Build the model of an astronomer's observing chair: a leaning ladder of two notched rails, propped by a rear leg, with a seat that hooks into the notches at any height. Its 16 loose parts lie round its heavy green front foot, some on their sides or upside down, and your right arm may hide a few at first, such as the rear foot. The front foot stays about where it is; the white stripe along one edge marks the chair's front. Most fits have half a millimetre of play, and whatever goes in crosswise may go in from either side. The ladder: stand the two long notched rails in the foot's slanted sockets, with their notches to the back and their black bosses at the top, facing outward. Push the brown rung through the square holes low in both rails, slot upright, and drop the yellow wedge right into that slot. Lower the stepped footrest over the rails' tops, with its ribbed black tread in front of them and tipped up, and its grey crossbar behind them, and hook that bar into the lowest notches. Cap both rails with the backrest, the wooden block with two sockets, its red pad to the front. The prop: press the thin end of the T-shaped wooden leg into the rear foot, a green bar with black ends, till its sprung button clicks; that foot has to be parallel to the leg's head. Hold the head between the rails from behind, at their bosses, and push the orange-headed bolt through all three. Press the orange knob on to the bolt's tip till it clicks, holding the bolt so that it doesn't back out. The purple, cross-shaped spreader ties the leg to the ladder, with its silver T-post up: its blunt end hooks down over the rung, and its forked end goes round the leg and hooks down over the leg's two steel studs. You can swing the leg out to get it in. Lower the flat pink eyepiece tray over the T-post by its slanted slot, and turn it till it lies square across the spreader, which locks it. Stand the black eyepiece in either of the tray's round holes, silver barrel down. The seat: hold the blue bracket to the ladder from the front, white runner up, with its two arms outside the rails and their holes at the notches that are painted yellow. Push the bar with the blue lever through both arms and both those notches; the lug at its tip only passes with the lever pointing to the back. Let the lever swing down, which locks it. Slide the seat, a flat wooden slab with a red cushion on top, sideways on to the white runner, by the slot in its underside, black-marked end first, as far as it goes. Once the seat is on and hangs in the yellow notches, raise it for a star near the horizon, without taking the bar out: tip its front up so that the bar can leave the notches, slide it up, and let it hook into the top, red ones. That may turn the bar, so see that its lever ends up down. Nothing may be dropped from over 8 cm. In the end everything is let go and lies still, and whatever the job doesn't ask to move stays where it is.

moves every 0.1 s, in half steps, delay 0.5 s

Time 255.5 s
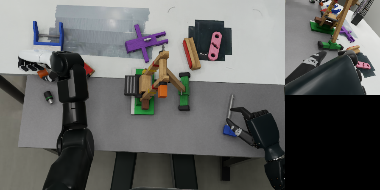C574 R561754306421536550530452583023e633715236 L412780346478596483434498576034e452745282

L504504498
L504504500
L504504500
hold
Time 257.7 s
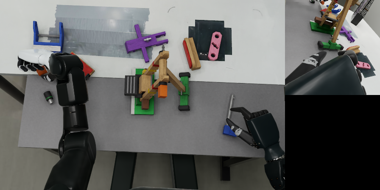C574 R561754306421536550530452583024e633715236 L413776347479597491439494579026e453748278

L481488517502532500490e405494491
L482480531500522500490e408476511
L477484521498512506490
L486490509
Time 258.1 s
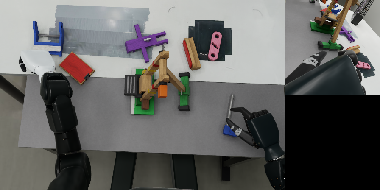C574 R561754306421536550530452583024e633715236 L415774348486597520469477592026e447758266

L498494504
L504498504
L504498502
L502498502
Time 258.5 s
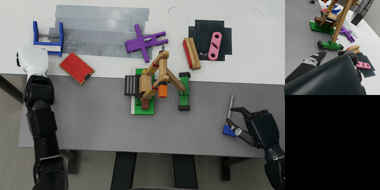C574 R561754306421536550530452583024e633715236 L413773352493597524489476596026e433759263

hold
hold
hold
hold
hold
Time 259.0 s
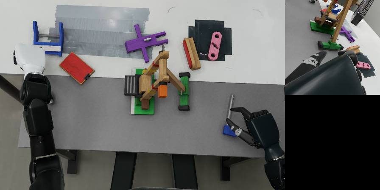C574 R561754306421536550530452583024e633715236 L412772352492597524490475596026e430758264

L519492479501516490490
L534482458503534480490
L539472434507544474490e392498432
L538474416505552472490
L551480407505556474490
L565486410505556474490
L580496414505554474490
L586504417503550476490
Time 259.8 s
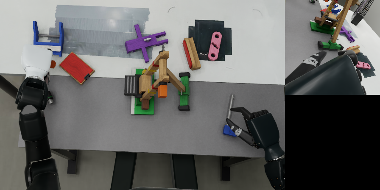C574 R561754306421536550530452583024e633715236 L422768349512595528506472596026e425758260

L596512423501548476490
L602514428501548476490e440442499
L605516432501546478490e457448522
L605518438501542482490
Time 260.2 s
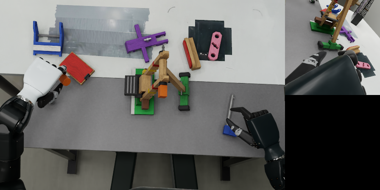C574 R561754306421536550530452583024e633715236 L438761334546586522535459584026e404754247

L615514444503542480490
L623514443505542478490e518478575
L623518447507542480490
L624518451507540480490
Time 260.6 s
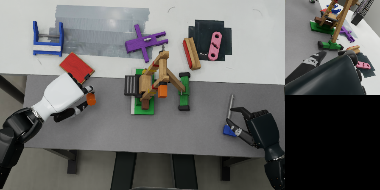C574 R561754306421536550530452583024e633715236 L460760319569573505552446566026e392745243

L616514458505536480490
L608512460505534482490e573492586
L588512469505530486490e568486580
L575510476505526490490
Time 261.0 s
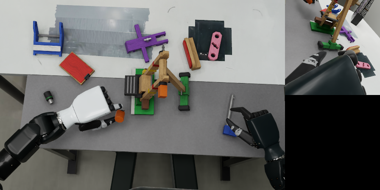C574 R561754306421536550530452583024e633715236 L483763307579560486559435548026e393740253

L544506490504514496490
L518502497502506500490e517492519
Le503492510
hold
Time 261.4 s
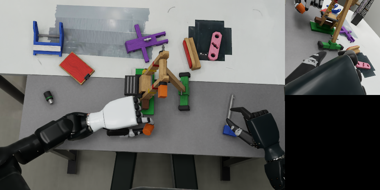C574 R561754306421536550530452583024e633715236 L504765298582548468557425532026e404741267

L498500504
hold
hold
hold
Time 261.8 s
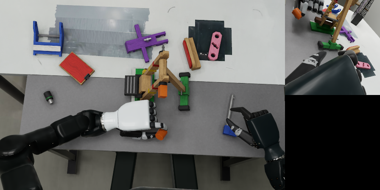C574 R561754306421536550530452583024e633715236 L512766295580546461557422525026e412740275

hold
R492496498480502505514
R484492495460504510514
R478476493447502515509
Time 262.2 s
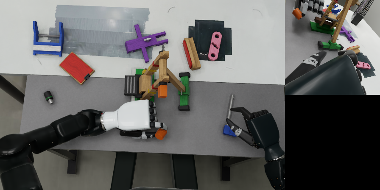C574 R561754306421536550530452583024e633715236 L512766296580546461557422525026e412739275

R476468493441500517505
R478460497441500519500
R478460499439500521500
R480462499439500525500e496426544
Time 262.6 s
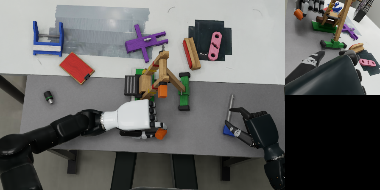C574 R560756305421540546533463587031e634713236 L512766296580546461557422525026e412739275

R480462503441500525500
R482464507441500527500
R478466505442500531500
R478472501442504533500
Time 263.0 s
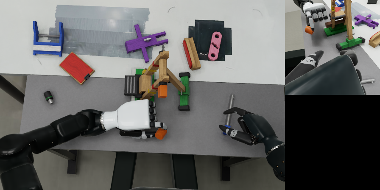C574 R556753302415545526536514592034e635704241 L512766296580546461557422525026e412739275

R478478497442504533500
R474484491442506537500
R474488491442508539500
R469502482440512541500
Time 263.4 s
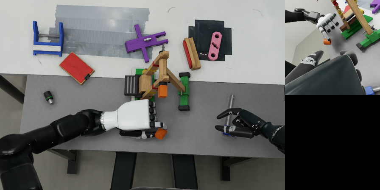C574 R551748299406533506527563573034e633693249 L512766296580546461557422525026e412739275

R465512478442514541500
R456530466442518545500e483550527
R450546461442522547500e477568527
R436580455450520541500
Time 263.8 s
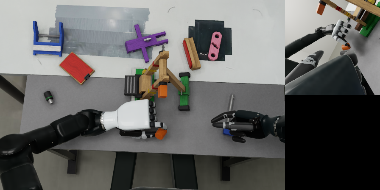C574 R546744297400507502507593537034e631690255 L512766296580546461557422525026e412739275

R423604454456520536500
R422608460465514528500
R424600470477508519500
R428558496489504511500
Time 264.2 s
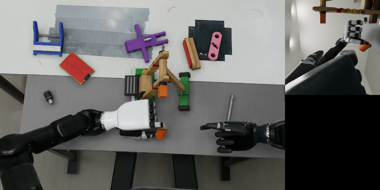C574 R539745294404478518477597500034e627698259 L512766296580546461557422525026e412739275

R429520512494502504500
R455498512
R480494505
R494498502
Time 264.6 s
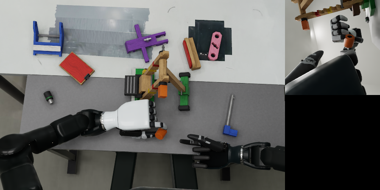C574 R527762288414465537456588482035e620718262 L512766296580546461557422525026e412739275

hold
hold
hold
hold
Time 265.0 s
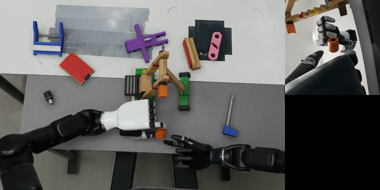C574 R517767289416463539453586479035e613728265 L512766296580546461557422525026e412739275

hold
R490496505498502502500
R480492507
R476488505498502504500
R482490503
R486492503
R486494505
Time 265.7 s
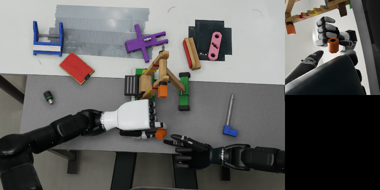C574 R517767289416464540453586479035e613728265 L512766296580546461557422525026e412739275

R484492505
R488494503
R490494503
R492496502
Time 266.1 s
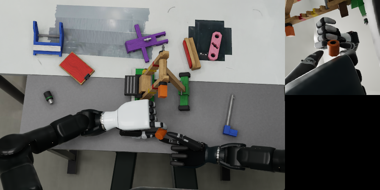C574 R513766291417463542452585479035e611729266 L512766296580546461557422525026e412739275

R494496502
R496498500
hold
hold
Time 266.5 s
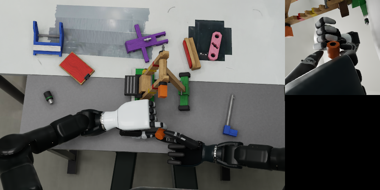C574 R511765292417463542451585479035e610729268 L512766296580546461557422525026e412739275

R500498500500500500461
R500498500500500500461
R500498500500500502481
R500498500500500502481
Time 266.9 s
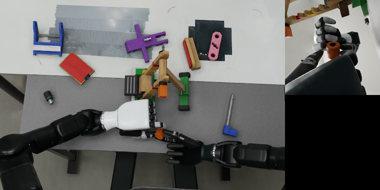C574 R510764292417463542451585479035e609729268 L512766296580546462557422525026e412739275

R500498500500500500481
hold
hold
hold
